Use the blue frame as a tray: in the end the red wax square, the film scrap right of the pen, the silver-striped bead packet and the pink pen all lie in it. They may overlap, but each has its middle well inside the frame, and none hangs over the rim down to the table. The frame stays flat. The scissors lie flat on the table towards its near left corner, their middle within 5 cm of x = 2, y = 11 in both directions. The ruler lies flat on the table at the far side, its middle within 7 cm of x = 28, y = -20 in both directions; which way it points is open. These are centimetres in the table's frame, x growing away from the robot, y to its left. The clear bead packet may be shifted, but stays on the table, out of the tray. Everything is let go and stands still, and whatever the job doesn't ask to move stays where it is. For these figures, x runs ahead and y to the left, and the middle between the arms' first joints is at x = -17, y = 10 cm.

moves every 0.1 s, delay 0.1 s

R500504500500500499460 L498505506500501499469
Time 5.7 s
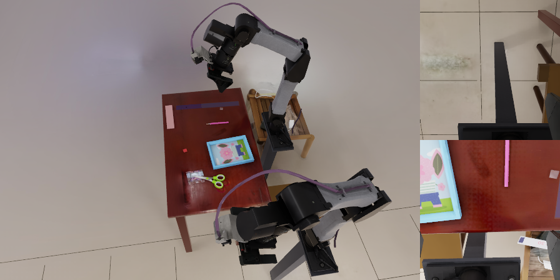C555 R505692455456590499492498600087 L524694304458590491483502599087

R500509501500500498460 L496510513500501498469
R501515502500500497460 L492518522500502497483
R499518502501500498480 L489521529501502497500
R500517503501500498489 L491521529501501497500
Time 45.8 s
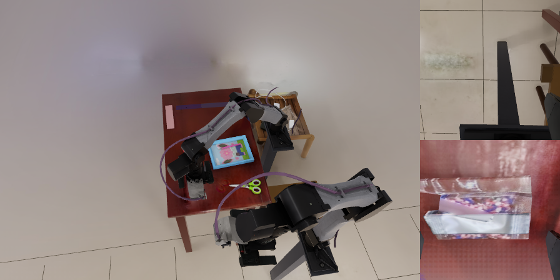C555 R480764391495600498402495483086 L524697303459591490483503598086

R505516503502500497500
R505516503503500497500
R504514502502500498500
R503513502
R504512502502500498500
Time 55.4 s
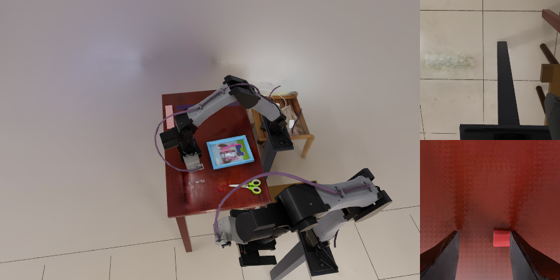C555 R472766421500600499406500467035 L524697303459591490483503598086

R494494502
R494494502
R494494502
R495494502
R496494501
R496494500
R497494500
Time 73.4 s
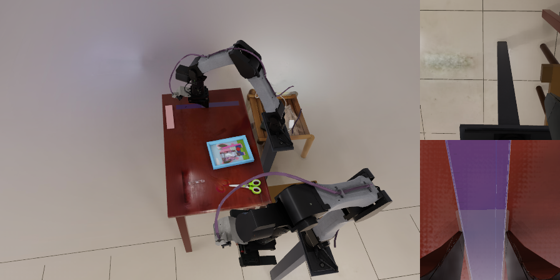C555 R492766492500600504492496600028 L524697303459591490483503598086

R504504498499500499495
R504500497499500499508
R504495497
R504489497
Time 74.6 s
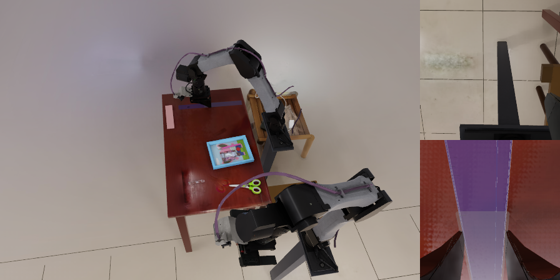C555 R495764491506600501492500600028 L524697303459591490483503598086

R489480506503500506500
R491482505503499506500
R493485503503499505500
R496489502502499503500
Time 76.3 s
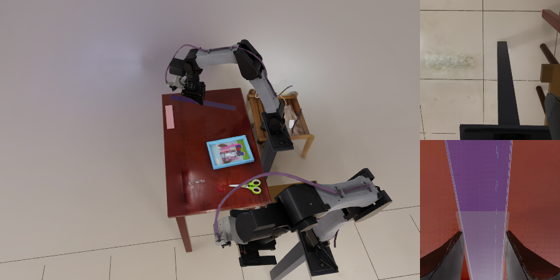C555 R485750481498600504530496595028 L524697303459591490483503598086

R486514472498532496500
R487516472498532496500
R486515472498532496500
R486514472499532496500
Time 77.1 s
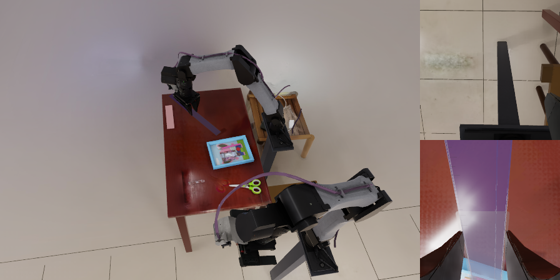C555 R476750464500600503575498566028 L524697303459591490483503598086

R485515474499533496500
R485515474499532496500
R485516474499532496500
R485519474499532496500
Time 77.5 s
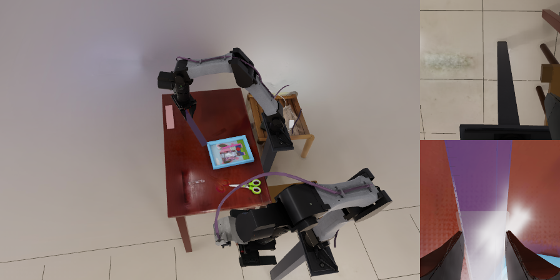C555 R470750455501600502592498538028 L524697303459591490483503598086

R485522474499532496500
R490535481499525496500
R493547488499518496500
R500550495499511495500
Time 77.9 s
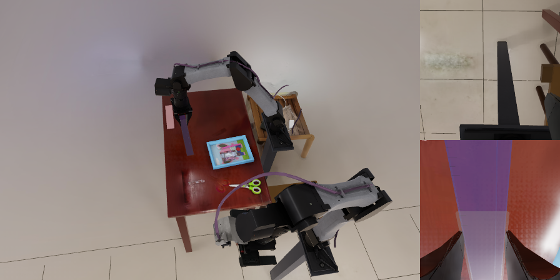C555 R465754450498600501599501517028 L524697303459591490483503598086

R509550497499506491500
R511539497499503492500
R509530497500502493500
R509524497500501494514
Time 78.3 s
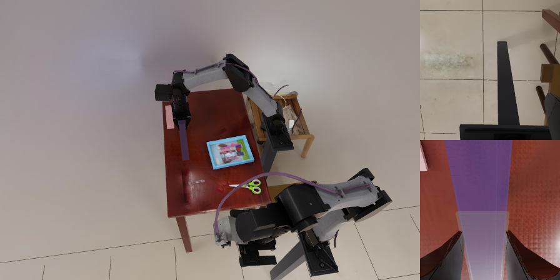C555 R465760450501600501599499514028 L524697303459591490483503598086

R508522497500501494512
R508522497500501494507
R508522497500501494500
R509515497500501494540
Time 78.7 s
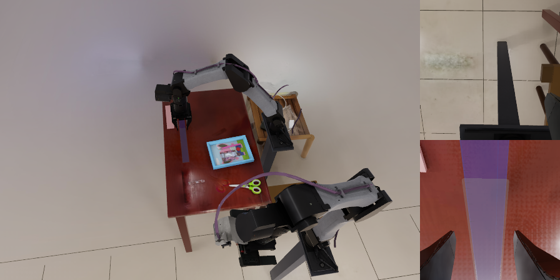C555 R465760450501600501599499514049 L524697303459591490483503598086

R509507497500501494540
R515490497501501495529
R519473497502501497508
R520457497
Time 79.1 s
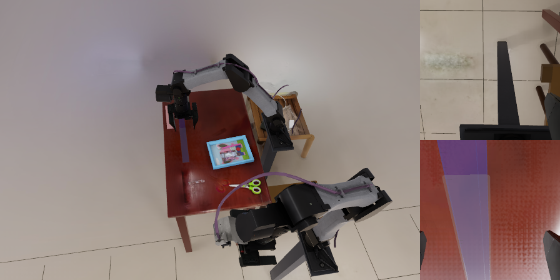C555 R471756449508600501599492513086 L524697303459591490483503598086

R520446498504500503500
R516457499504500503500
R511472501504501502500
R504490502504501500500
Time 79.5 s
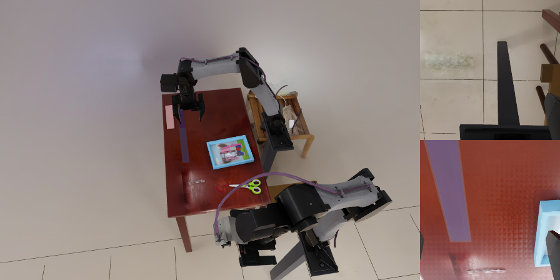C555 R476741448504600502599496514086 L524697303459591490483503598086

R502499502503501499500
R499502502
R500502501
R500502501
R500503501
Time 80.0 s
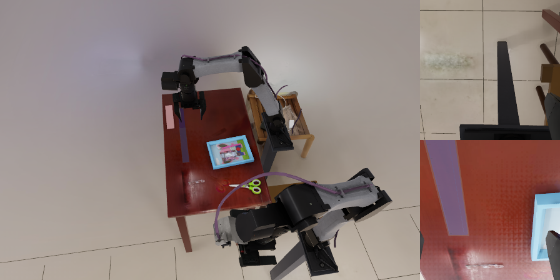C555 R477740448505600503599495513086 L524697303459591490483503598086

R500502501
R500502501
R500502501
hold
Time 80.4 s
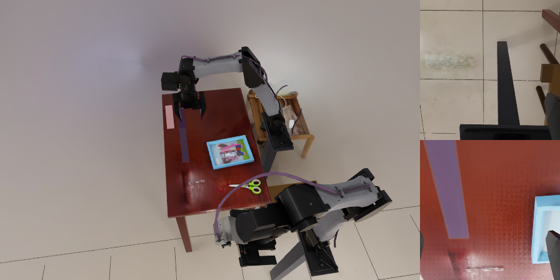C555 R477740448505600504599495513086 L524697303459591490483503598086

hold
hold
hold
hold
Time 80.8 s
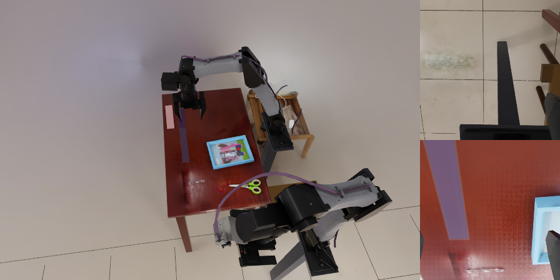C555 R477740448505600505599495513086 L524697303459591490483503598086

hold
hold
hold
hold
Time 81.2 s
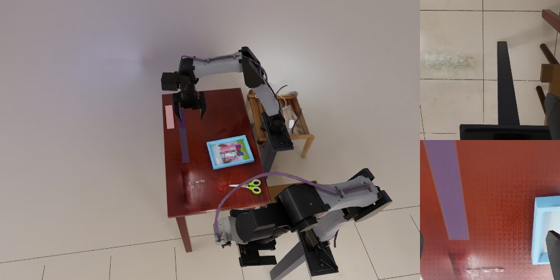C555 R477740448505600505599495513086 L524697303459591490483503598086

hold
hold
hold
hold
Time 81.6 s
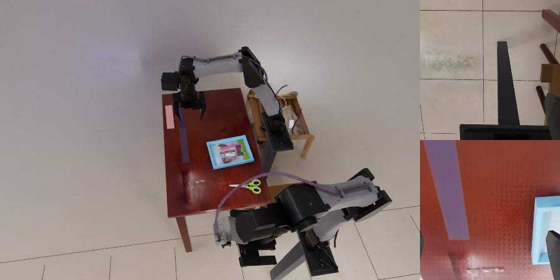C555 R477740448505600505599495513086 L524697303459591490483503598086

done
